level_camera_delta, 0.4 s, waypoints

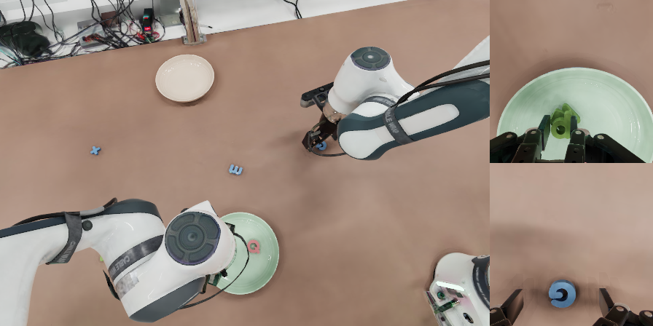R 235 732 369, 0 100 -1, 90 0 43, 84. L -51 697 43, 1 100 0, 29 0 96, 23. Camera 747, 0 92 38, 100 0 0

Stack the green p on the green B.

R500500500500500500500 L498500499500500500477
